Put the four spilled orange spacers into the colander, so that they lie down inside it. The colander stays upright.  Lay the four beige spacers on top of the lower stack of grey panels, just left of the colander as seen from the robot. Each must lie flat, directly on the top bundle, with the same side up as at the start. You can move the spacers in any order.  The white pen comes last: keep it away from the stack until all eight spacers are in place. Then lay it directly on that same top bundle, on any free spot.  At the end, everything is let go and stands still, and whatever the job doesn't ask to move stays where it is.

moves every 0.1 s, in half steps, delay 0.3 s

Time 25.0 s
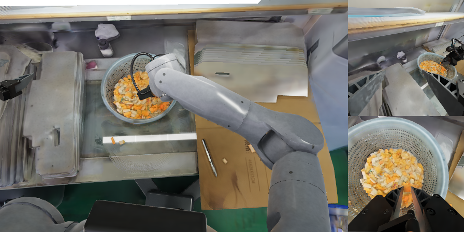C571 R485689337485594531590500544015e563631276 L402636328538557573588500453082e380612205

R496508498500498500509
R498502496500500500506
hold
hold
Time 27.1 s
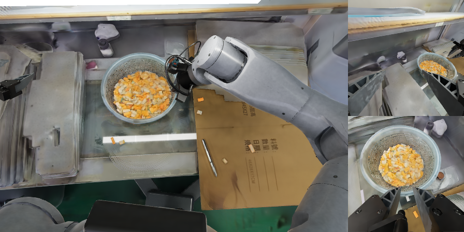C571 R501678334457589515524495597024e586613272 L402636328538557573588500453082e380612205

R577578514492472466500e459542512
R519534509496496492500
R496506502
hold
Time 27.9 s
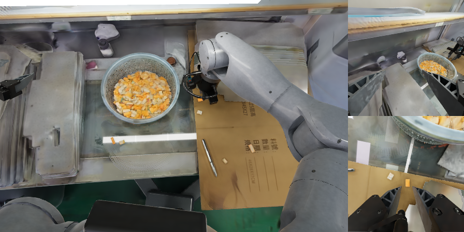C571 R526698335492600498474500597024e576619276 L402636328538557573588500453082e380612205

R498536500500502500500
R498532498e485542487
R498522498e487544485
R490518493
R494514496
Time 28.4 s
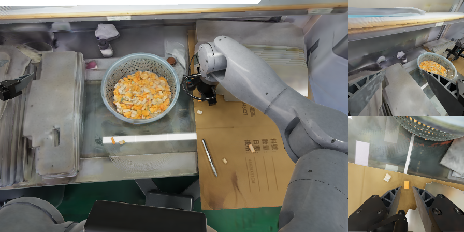C571 R526703336493600499475500597024e575621276 L402636328538557573588500453082e380612205

R498510500
R500506500500500502482
R500504500500500500482e496518492
R502492498500500500492e498514492
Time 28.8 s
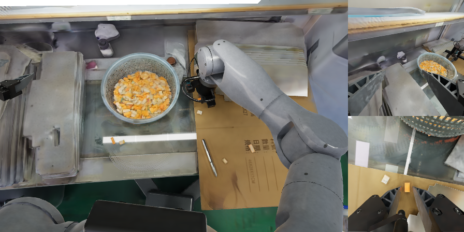C571 R525706335492600498475500597024e573627274 L402636328538557573588500453082e380612205

R496482496
R498472500
R504466504
R502476504
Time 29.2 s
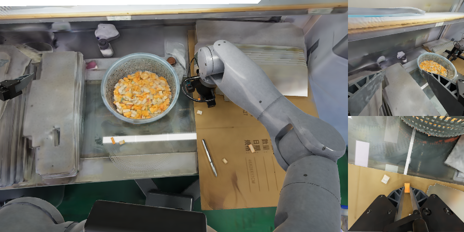C571 R525705335492600498475500597009e573628273 L402636328538557573588500453082e380612205

R504490504
R502498502
hold
hold
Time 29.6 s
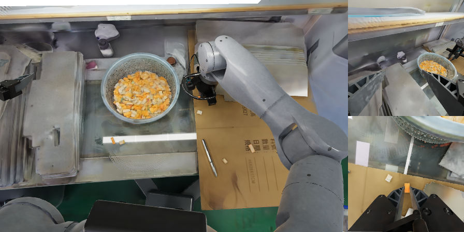C571 R525701335491600498475500597009e574627273 L402636328538557573588500453082e380612205

hold
R492480492
R483464483
R458426474500506500500
R442400469500512500500
R415394483504516502500
R399402492504520500500
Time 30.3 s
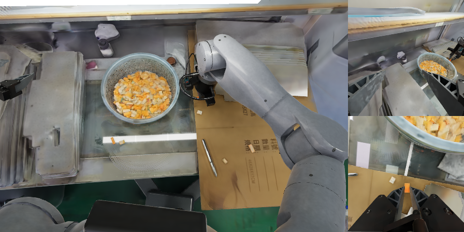C571 R522696332492600497477501597010e575625274 L402636328538557573588500453082e380612205

R382448499504520498500
R370490507504520498500
R364542502500522500500
R362568502500522502500
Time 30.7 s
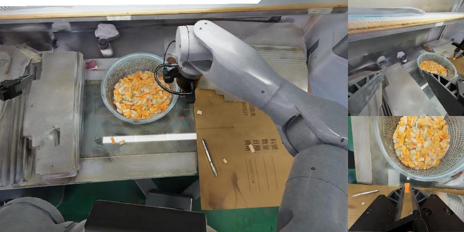C571 R505677328491600498493501600010e570618280 L402636328538557573588500453082e380612205

R375586491496516502500
R389590480494510502500
R423566480496506502500
R453540485
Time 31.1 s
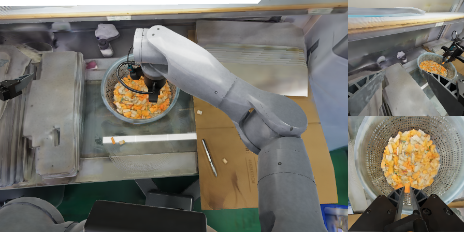C571 R482685332493600503508498600010e550624284 L402636328538557573588500453082e380612205

R482516495498500502509
R492506496498498500509
R498502500500498500506
hold
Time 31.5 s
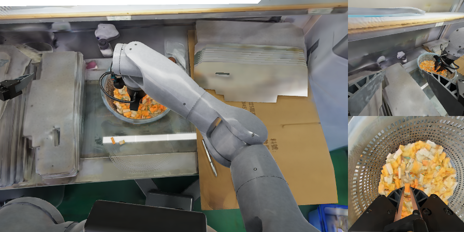C571 R469696330492600501513500599010e535632280 L402636328538557573588500453082e380612205

hold
hold
R510484497 L518508499500500500460
R522470495500500504500 L534518498500500500460
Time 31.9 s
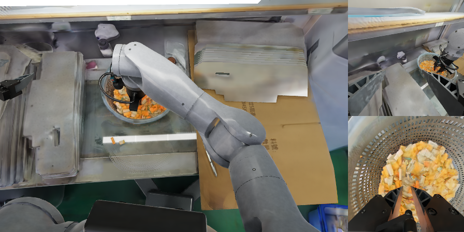C571 R469697330492600501512500599017e535632280 L402636328538557573588500453082e380612205

R556442493503502520500 L574538494498502500460
R582420489506506536500 L602550492498502500478
R613422482509518546540 L626560489494506500490
R627430473509526552540 L630562489492508502500
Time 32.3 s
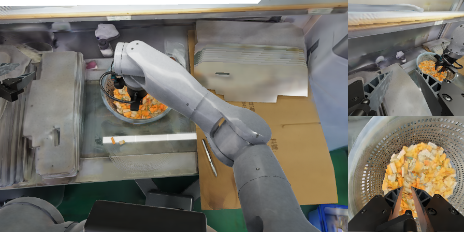C571 R471692328488599501511500599017e541633278 L407639328537557573589501454044e380613205

R638454460511536553529 L636562488486514507500
R643472452515544553510e605570298 L635562486482518507500e461464596
R645492440512546541500e576550285 L637558484483520511500e459440627
R647504436510546527500 L635560480483518513500
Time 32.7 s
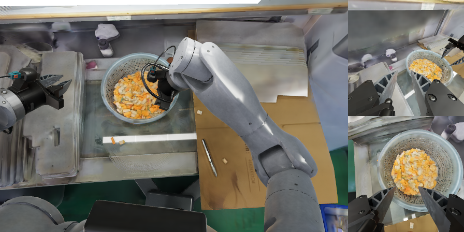C571 R490674325455588512523499597054e566643262 L430651327538561570588500452029e379614210

R636506432505546514500 L635554470483520513500
R634510430498546502500 L628554461483520517500
R630506430496544498500 L621552449483522521500
R630506434496544498500 L628552433481522521500
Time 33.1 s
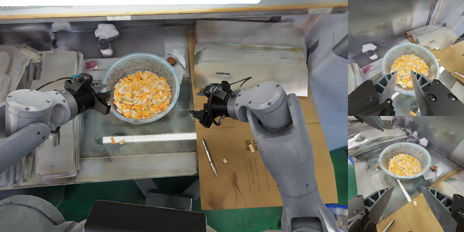C571 R518669316440570538552499585059e579653224 L457662324541571558583498444029e375601237

R628504435496546500500 L632546426483522519500
R629502437498546502500 L628542425485522515500
R627502439498546502500 L626542425485520515500
R629502437496546500500 L622544425485518515500
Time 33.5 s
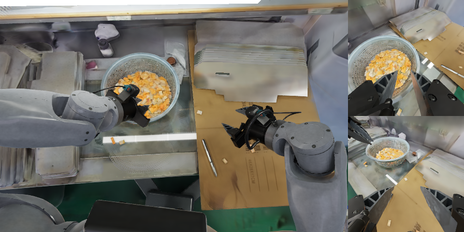C571 R545669304455570555576499565059e576651196 L481671315537582544577500436029e392576276

R627500439498538500500e465476442 L624544427487520513500
R627498441500530500500e481474455 L622548427487518513500e673512542
R627502441498520500500 L620550427489514511500e678512522
R619500445498510500500 L620548433495512510500
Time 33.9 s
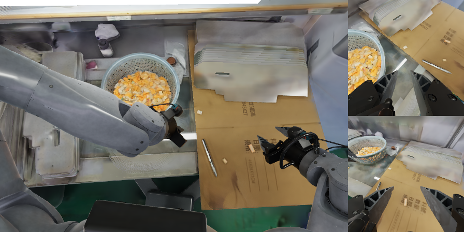C571 R570668292473570566592500538059e566648180 L505680300532590531569500428029e422577296

R592500461 L612550433496508506500
R563500472 L608548432
R527500486e519476487 L577536450e606512470
R510500495e515478487 L554524463e584486469
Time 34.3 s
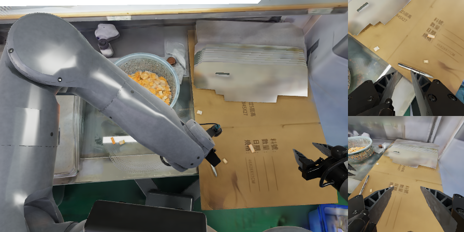C571 R594667281481570569596500527059e566643174 L528690287527594522563501422029e453582301

R502504496 L524510493
L508504498
hold
hold
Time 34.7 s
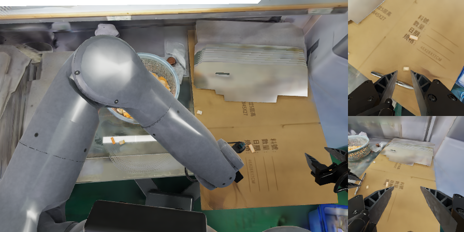C571 R599667279481570569596500527059e569640173 L542696278527594521562500422029e471586296

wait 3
L504518500500504500500
L506536502500506500500
L504542500e531504484
L504540498500504500500e535498482
L502524504
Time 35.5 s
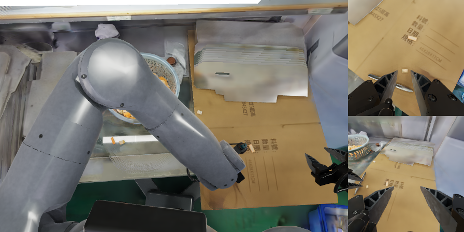C571 R600667279481571568596500527059e569639173 L543699278528594521561500421029e474587295

L498514504
L500510500
L500510498e515494489
L500506496500500500480e517488489
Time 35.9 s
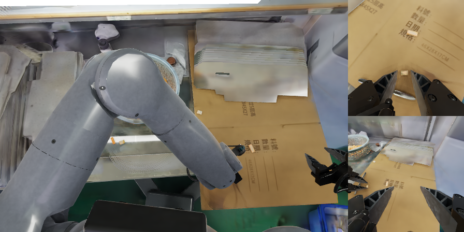C571 R599667279481571568596500527059e569639173 L544705278528594520559500419029e479588293

L500502500500502502480
L500492498498502502489
L498482498500500502494
L498470498500500500494
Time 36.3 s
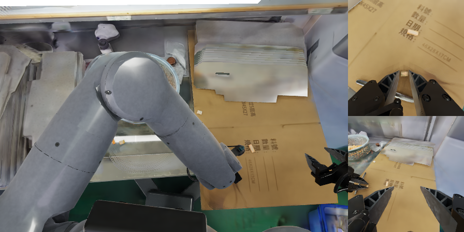C571 R599667279481571568596500527059e569639173 L544706278528594520559500419017e480586292

L498464496500500498494
L498476500
L500492500
hold
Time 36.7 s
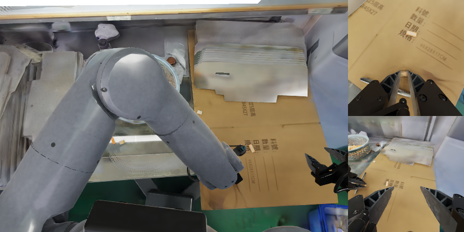C571 R599667279481571568596500527059e569639173 L544702278527594520559500419015e480584292

hold
L482492507
L463484514
L423470528
L392458538
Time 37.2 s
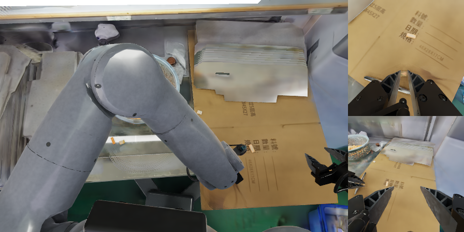C571 R599667279481571568596500527059e569639173 L543700278528594520559500419015e478581293

L370450547
L366448548
L363448548
L362450546
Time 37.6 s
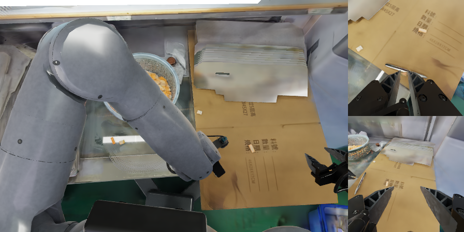C571 R599667279481571568596500527059e569639173 L527694283528594520558499419015e465572295

L360454546
L358458544e359448446
L356464544e356460434
L358468542
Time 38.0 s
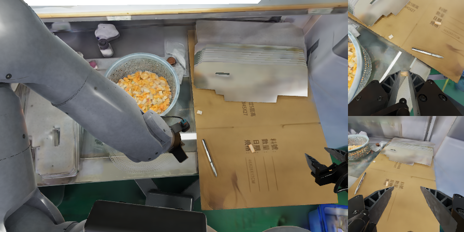C571 R599667279481571568596500527059e569639173 L500684292529594519557499418015e441558292

L356470532
L351470525
L352470506e411476385
L352468496502494502490e431476382
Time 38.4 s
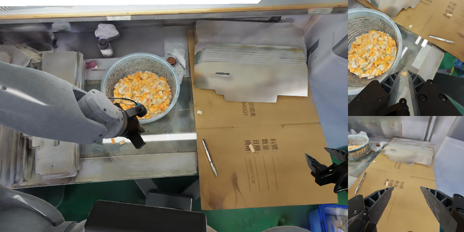C571 R599667279481571568596500527059e569639173 L472677300528594519557500418015e415549278

L357476482
L352486474
L374516471
L398538476
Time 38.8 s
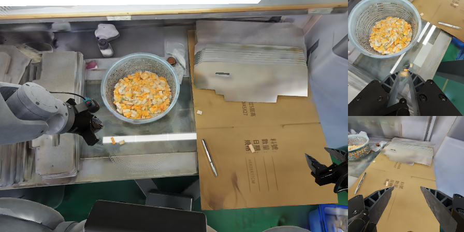C571 R599667279481571568596500527059e569639173 L442672299528594519557500418015e401543258

L445538479
L471530486e478522503
L492516494498500500514e484514501
L498506498498500500509
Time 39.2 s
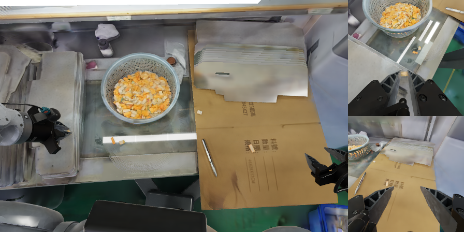C571 R599667279481571568596500527059e569639173 L420675295527594521558501419015e398542250

L500502500500500500505
hold
hold
hold
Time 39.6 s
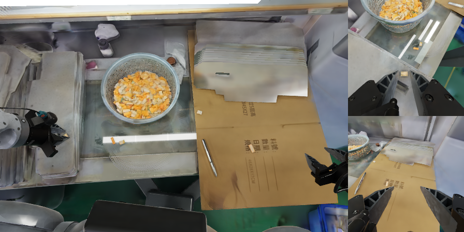C571 R599667279481571568596500527059e569639173 L418677294527594520559500419024e395544251

L512482499
L526464503
L551468509498506504500
L571480512496510506500
L585528511493516510514
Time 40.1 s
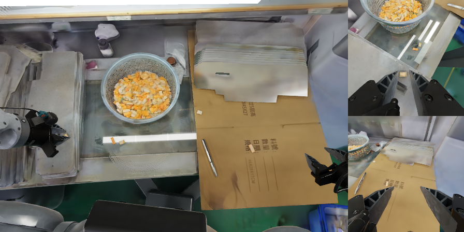C571 R599667279481571568596500527059e569639173 L419676293527594520559500419023e396544251

L587572511491520515514
L584608503489520513508
L576622500489518513500
L552598493490510507500e507600592
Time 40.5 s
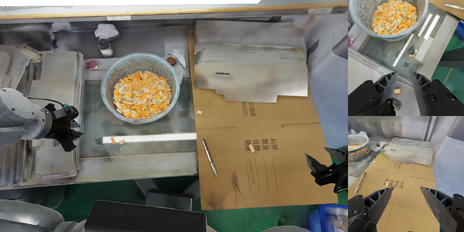C571 R599667279481571568596500527059e569639173 L432677296521597515553502415032e398545257

L535568490494506500500e505572552
L516534497
L506512498
hold
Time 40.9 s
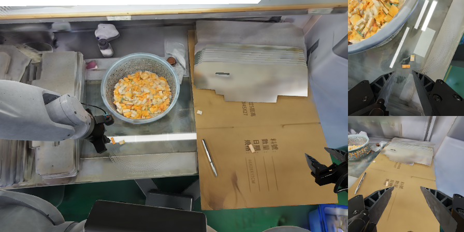C571 R599667279481571568596500527059e569639173 L444697297515599508545500411036e399564278

hold
hold
L502514502
L502530500
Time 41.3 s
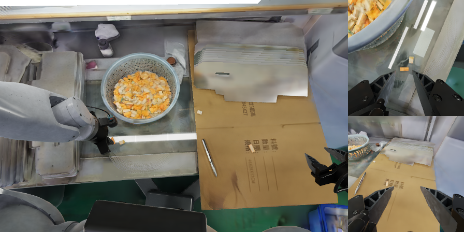C571 R599667279481571568596500527059e569639173 L446699297516599507544499410036e399568281

L502534498
L502532498
L500522500
L500514498
L500510500
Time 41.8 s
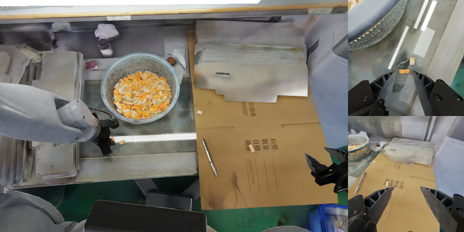C571 R599667279481571568596500527059e569639173 L446705297516599507545500410036e400571283

L502508500
L500506500502500500480
L500504500500500500480
L500490496498500500487
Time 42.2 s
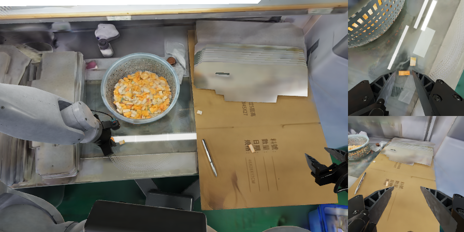C571 R599667279481571568596500527059e569639173 L446707297516599507544500410036e401574285

L500478498500500500493
L498468500500500500493
L496464498500500500493
L498478502e485488481
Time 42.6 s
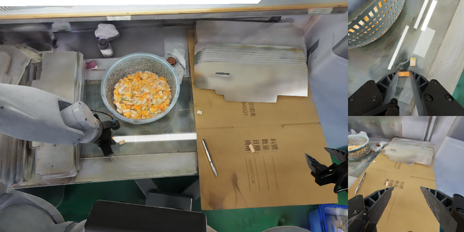C571 R599667279481571568596500527059e569639173 L446706297516598508544500410023e401573284

L500492500e487500489
hold
hold
hold
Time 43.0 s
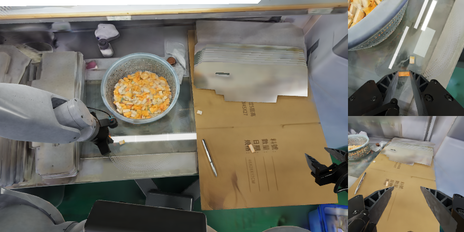C571 R599667279481571568596500527059e569639173 L445701297515599508544500410023e399569281

hold
L500482506
L501464512
L502426530502500498490
L504398542504500496490
L514392565508498492490
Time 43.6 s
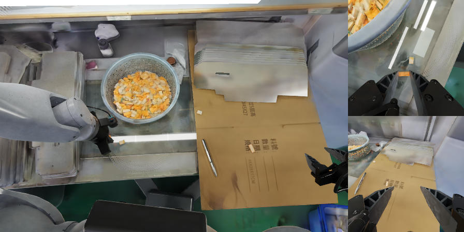C571 R599667279481571568596500527059e569639173 L446699297516599507544500410023e398567279

L520402577509498489490e485468455
L533446594509498489490e500500500
L548484603509500489490
L550540595505500490490
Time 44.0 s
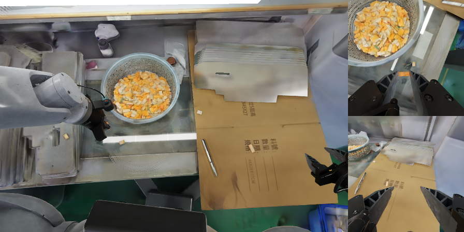C571 R599667279481571568596500527059e569639173 L448681305520598508544498410023e397558272

L552574595505500488490
L540592574502500494490
L533592560500500498490
L522566537e532556542
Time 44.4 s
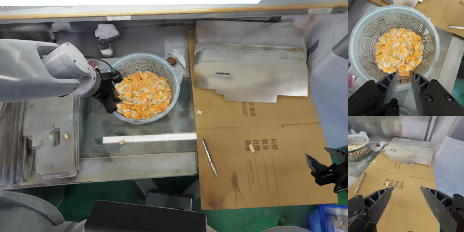C571 R599667279481571568596500527059e569639173 L457680326528595515544500410023e401562279

L513540519e519536523
L507518510500500498514
L504506504500500500509
L500502500500500500505
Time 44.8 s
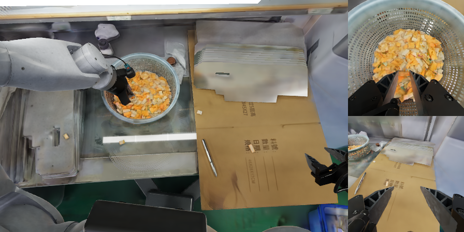C571 R599667279481571568596500527059e569639173 L463695337530594515545500411023e409574290

hold
hold
hold
hold
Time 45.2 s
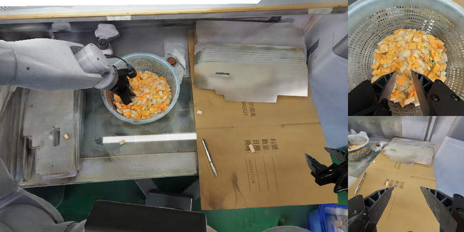C571 R599667279481571568596500527059e569639173 L464696337531594515545500410032e410575291

L514484497
L528468492
L563438486500490502500
L589420479498480504500
L621416471496466506500
L629428471496452508500
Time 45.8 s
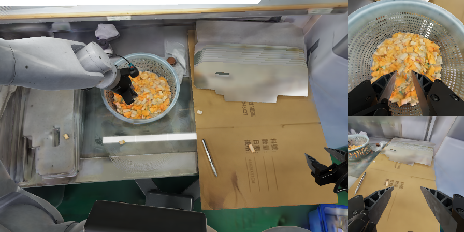C571 R599667279481571568596500527059e569639173 L467692336530594515547499412032e411573291

L587458475496474504500
L591474473494472504500e565498520
L614480469492450508500e604504528
L638512462492452506500
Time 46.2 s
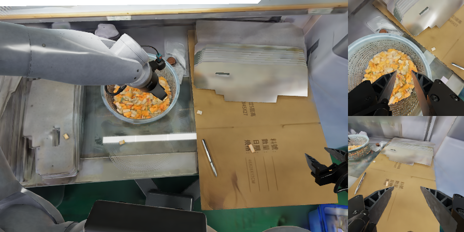C571 R599667279481571568596500527059e569639173 L488678331521596519569499428032e421567293

L620550467492454504500
L592590471490464505500
L577608476492474502500e585608517
L549590483496486502500e553592509
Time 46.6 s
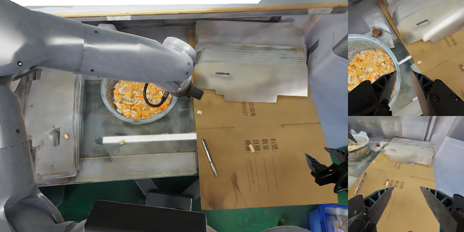C571 R599667279481571568596500527059e569639173 L509678326510598519590500456032e440570298

L535564482
L518530493
L506510496
hold
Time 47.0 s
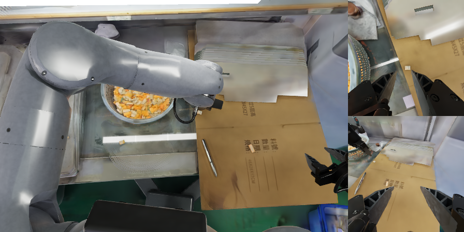C571 R599667279481571568596500527059e569639173 L522695323505598517596500472032e455586301

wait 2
L500516502
L502530502500498500500
L500536498
L502532498
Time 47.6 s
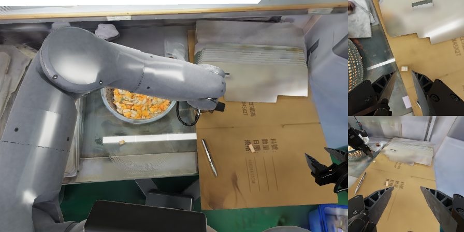C571 R599667279481571568596500527059e569639173 L524698322505598517596500472032e457589301

L500522500
L500516500
L500510500
L500508498
